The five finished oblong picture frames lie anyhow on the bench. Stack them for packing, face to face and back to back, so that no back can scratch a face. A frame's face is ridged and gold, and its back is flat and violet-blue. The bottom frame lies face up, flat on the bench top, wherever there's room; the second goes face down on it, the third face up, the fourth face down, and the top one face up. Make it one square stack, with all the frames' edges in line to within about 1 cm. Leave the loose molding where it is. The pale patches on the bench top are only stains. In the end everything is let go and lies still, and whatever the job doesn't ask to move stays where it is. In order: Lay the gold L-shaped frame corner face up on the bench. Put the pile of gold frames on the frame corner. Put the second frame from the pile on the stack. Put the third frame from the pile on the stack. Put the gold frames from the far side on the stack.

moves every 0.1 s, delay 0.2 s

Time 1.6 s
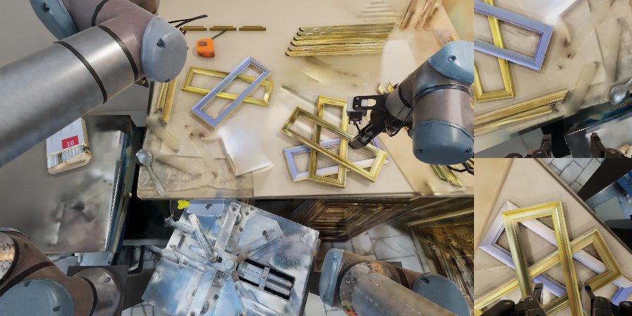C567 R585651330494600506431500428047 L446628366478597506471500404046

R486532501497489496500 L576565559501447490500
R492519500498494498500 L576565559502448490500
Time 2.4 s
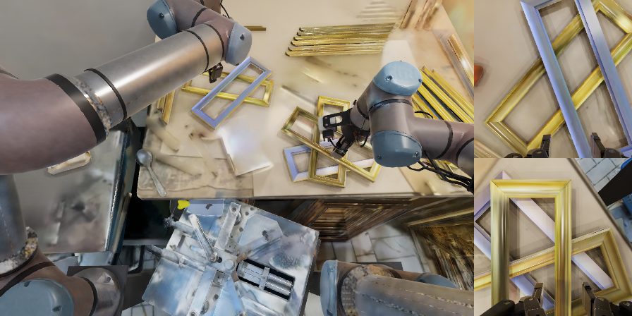C567 R579666331500600500444500417047 L482659394495600497555500417046

L526522519502483497500
L516513511501490498500
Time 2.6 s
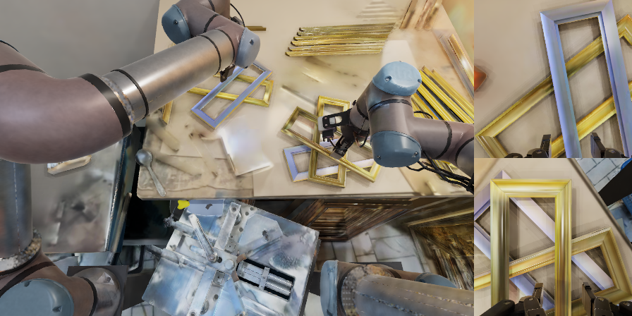C567 R579666331500600500444500417047 L489664400498600498568500426046

L509507506501495499500
L505504503
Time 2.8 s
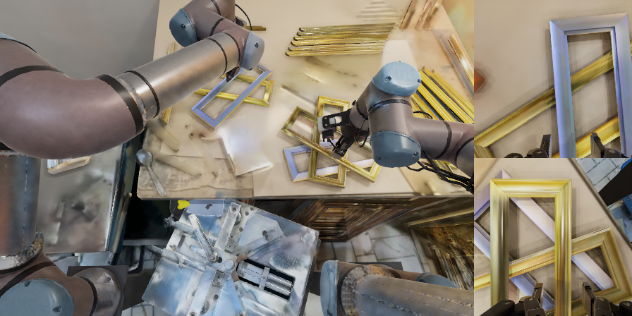C567 R579666331500600500445500417047 L492667402499600499574500433046

L502502502
L501501501
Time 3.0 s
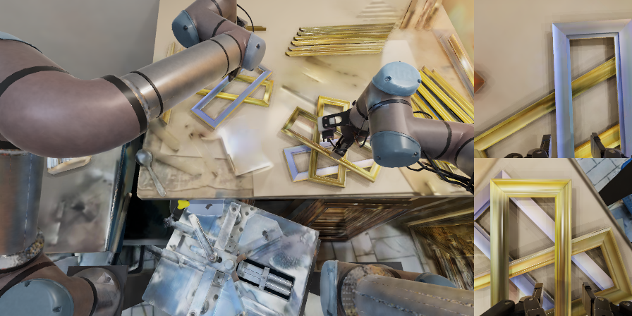C567 R579666331500600500445500417047 L493668403500600499576500435046

hold
hold
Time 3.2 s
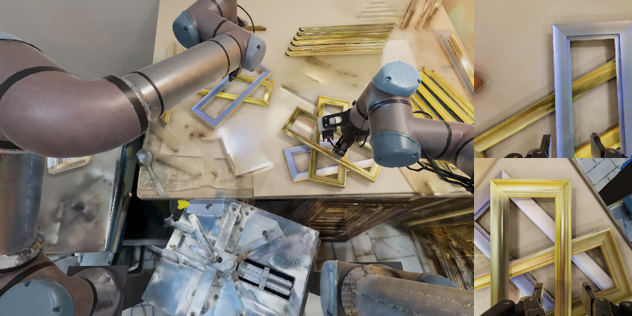C567 R579666331500600500445500417047 L494669403500600500576500435046

hold
R498509500 L499510503
R496518500 L499519506
R496524500 L498526507
R496528500 L498529506
